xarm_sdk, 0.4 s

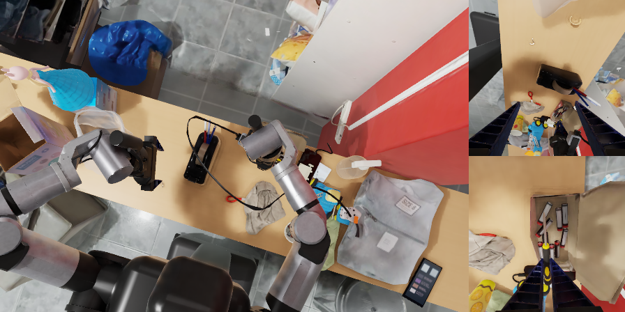R 467 -124 89, -1 -9 -100, 99 -15 0, 12. L 319 204 243, 5 -17 -98, 97 26 0, 92. Camera 307 -56 1338, 10 5 -99, 30 -95 -2
right.set_servo_cartesian([466.5, -123.9, 89.2, -179.9, 5.3, 81.4])
right.set_gripper_position(100)
left.set_servo_cartesian([319.1, 204.2, 243.0, 179.9, 10.2, 104.9])
left.set_gripper_position(757)

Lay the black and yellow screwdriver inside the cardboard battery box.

right.set_servo_cartesian([481.4, -126.2, 72.8, -180.0, 5.3, 84.0])
right.set_gripper_position(0)
left.set_servo_cartesian([319.0, 204.1, 243.0, 180.0, 10.2, 104.9])
left.set_gripper_position(762)
